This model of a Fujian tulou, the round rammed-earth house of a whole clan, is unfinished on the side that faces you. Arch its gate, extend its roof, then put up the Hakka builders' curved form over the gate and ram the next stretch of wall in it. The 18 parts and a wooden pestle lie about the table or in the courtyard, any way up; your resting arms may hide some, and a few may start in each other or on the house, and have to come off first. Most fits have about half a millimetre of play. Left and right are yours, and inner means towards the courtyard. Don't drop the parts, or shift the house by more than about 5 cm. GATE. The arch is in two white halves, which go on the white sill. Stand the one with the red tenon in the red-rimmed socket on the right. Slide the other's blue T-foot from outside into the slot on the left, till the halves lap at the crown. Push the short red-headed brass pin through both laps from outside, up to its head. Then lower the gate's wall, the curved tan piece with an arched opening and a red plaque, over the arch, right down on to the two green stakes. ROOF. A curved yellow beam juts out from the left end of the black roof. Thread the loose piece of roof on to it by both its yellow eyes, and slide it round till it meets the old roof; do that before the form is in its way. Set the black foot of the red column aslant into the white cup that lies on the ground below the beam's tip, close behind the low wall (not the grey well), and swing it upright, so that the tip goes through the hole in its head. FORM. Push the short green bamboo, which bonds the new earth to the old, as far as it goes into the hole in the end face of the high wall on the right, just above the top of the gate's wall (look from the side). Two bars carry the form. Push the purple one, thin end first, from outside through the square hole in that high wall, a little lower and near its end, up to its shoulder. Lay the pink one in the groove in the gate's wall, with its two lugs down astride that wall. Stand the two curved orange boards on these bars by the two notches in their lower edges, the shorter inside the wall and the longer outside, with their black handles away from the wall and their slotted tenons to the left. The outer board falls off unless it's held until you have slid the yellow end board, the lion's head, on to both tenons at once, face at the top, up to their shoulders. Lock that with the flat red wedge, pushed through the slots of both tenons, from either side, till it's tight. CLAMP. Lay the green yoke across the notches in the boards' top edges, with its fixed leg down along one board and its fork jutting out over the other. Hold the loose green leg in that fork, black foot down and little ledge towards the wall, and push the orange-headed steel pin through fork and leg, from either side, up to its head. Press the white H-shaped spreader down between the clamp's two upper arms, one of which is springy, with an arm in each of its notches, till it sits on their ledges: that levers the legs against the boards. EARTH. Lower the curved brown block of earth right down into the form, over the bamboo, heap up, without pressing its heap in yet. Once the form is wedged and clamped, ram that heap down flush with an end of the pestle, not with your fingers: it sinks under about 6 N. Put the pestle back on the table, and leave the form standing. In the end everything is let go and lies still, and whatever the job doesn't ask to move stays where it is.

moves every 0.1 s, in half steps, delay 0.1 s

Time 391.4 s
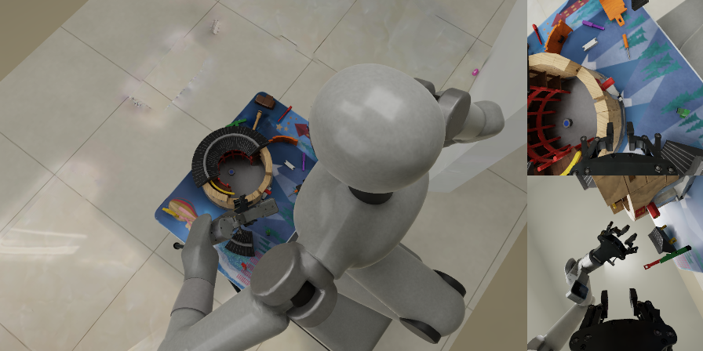C573 R526818337409499459517590461030e625748362 L489832326535582546536534413018e460734231

L467504433505554544500
L467502433507552543500e502468463
L468502430507552543500e507468458
L468504428506548539500
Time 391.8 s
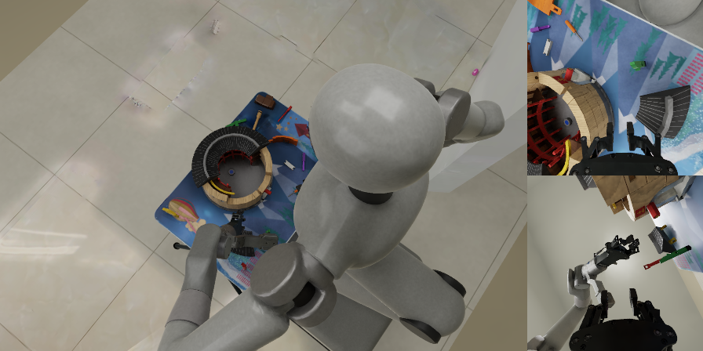C573 R526818337409499459517590461030e625748362 L482833313522589539486542411018e458727225

L468508426506546536500
L474522443502532526500
L484534462501518516500
L495524481501508506500
